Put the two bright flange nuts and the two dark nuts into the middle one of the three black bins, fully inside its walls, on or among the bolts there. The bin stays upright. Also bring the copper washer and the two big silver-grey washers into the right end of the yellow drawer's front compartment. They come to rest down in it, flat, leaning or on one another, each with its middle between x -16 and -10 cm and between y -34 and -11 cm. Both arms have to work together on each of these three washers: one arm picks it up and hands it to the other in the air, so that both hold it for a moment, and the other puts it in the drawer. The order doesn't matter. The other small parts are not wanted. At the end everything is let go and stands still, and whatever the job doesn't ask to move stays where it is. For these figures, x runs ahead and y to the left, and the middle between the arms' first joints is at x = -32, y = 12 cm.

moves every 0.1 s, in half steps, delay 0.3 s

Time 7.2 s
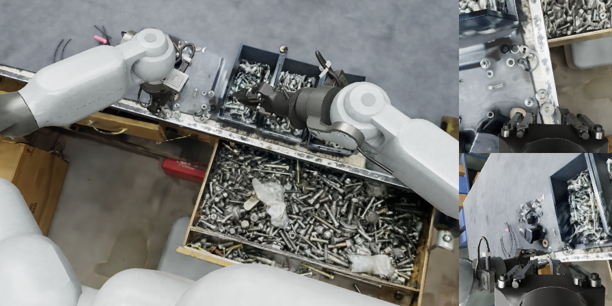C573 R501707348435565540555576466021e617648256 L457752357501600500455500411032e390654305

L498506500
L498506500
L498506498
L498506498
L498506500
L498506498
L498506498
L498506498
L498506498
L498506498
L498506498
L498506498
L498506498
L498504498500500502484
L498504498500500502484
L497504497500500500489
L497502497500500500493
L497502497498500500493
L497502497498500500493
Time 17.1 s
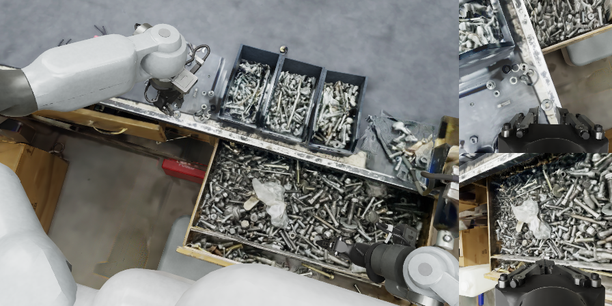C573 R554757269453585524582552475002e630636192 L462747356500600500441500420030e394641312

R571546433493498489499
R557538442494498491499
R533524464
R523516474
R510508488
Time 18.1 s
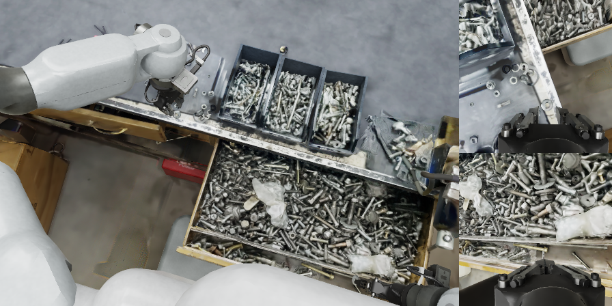C573 R576771250461590519587543476002e629628187 L462747356500600500440500420030e394640312

R499502496
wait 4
R500522498 L500514498
R500544498 L498530498
R495564495 L495534495
R493576495 L495526495
R493566495 L498512498
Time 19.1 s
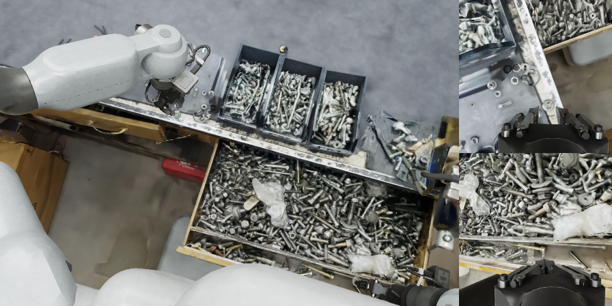C573 R576775250462591518588542476002e629631189 L463749356501600500441501420030e394641312

R493552497 L500506498
R496540501 L500504498500502500483
R496536501 L498504498500502500484
R496520501 L498504498500500500489
R496506501 L498504498500500500493
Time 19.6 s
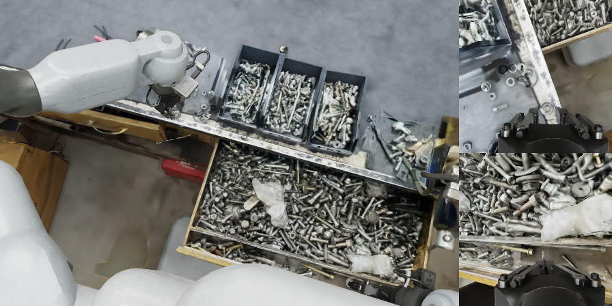C573 R576790249461590518588542476002e630641193 L463752356501600500441500420024e395642312

R497500503500498500519 L498502498500500500493
R498500502500498500519 L498502498500500500493
R499500504502500500515
hold
hold
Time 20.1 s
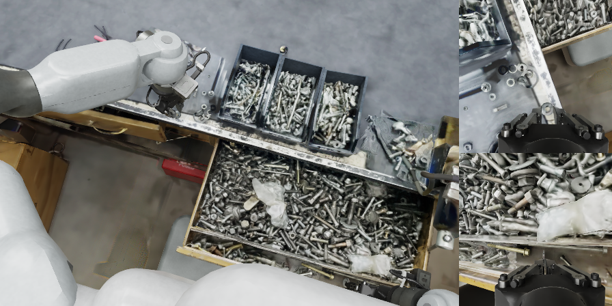C573 R575793249461590518588542477016e629644195 L463752356501600500440500420021e395642312

hold
hold
hold
hold
hold
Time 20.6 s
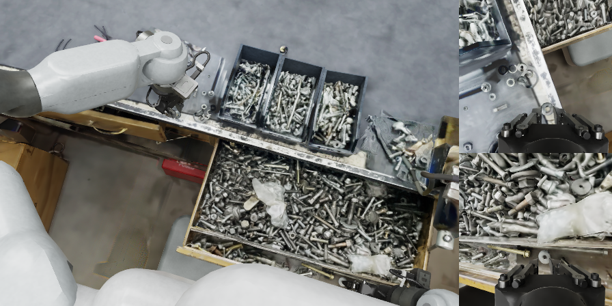C573 R576793249461590518588542477020e629643194 L463752356501600500440500420021e395642312

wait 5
R502478498 L498488498
R505456497 L498474498
R511422502 L505454503500500498490
R514398509 L516442507499500494490
R487390534502504502500 L533440511489498480490
R462394551503506505500 L544444513480496467490
R431410575507504511500 L542448523478492466490
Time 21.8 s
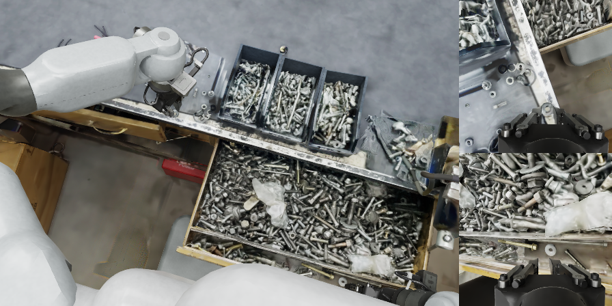C573 R575779248461590517587543477020e630636191 L463746355502600499440500420021e393640312

R420430581507506511500 L544450523478492466490
R407438588507506513500 L546452521478492466490
R401438588507504515500 L545452519478494466490
R403438591507504515500 L541458518479494470490
R406438595507506515500 L535464519482494473490
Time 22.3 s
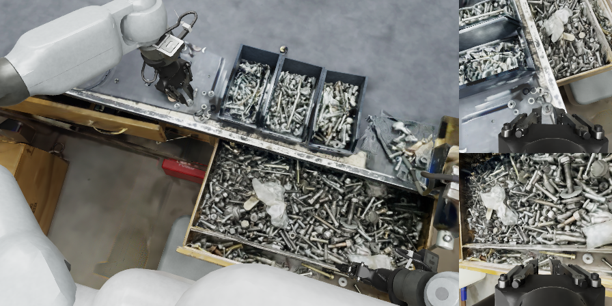C573 R560760263455587521582549472020e629632190 L475733357532592479444501417021e393641311

R410438600507506513500 L528472514487496478490
R411438600507504513500 L521476512490496484490e512494510
R413436605507504515500e497550580 L516482507493498489490e510488508
R417440606507504513500e493546590 L508488508497498495490
R426444611508504510500 L505492505
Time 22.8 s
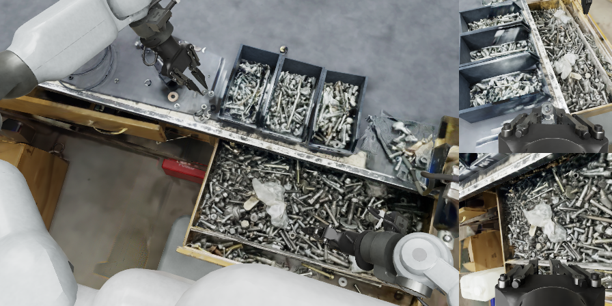C573 R538746284448581527575559469020e630644201 L484725360553578467447500415021e396643313

R424444611507504511500 L502494502
R427444615507504511500 L502494500
R426440617507504513500 L502494500e503482505
R427442615505506513500 L502494500e503480505
R427442613507506511500 L500496502
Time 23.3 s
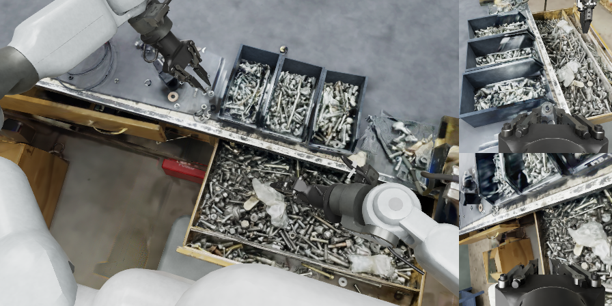C573 R519733309442574532567567467020e626656222 L484724361555576467448500414021e397642314

R427442613507506511500 L504496501
R426442611505504511500 L502498502
R432456607504504509500 L502498500
R435468603504504509500 Le503480505
R444490588503502505500 Le503480505
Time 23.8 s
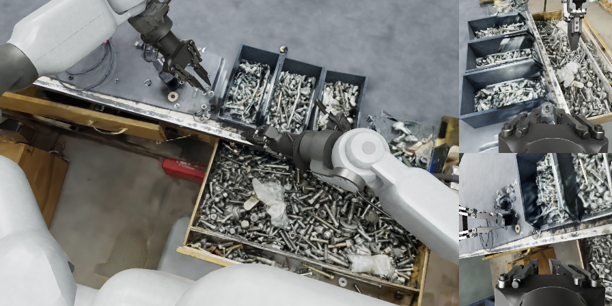C573 R502721336437568537558574466020e616665244 L485724361555576466448500415021e398640315

R450504581
R462510560e447528540
R472510541e457528526
R484502520
R495498507
